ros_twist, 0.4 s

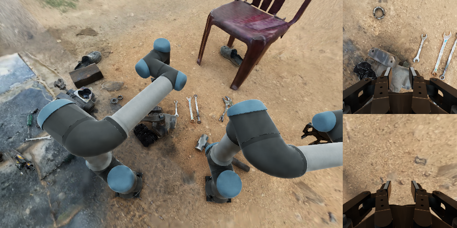R 231 -691 262, -1 0 -100, -82 -57 0, 36. L 510 92 298, 0 0 -100, 33 -94 -1, 31. Camera -122 32 1072, 50 0 -87, 4 -100 2

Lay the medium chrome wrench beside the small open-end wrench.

right_twist: {linear: {x: 0.000, y: 0.000, z: 0.000}, angular: {x: 0.00, y: 0.00, z: 0.00}}
right_gripper: {position: 0.036}
left_twist: {linear: {x: -0.097, y: 0.274, z: -0.003}, angular: {x: -0.01, y: 0.00, z: 0.53}}
left_gripper: {position: 0.038}
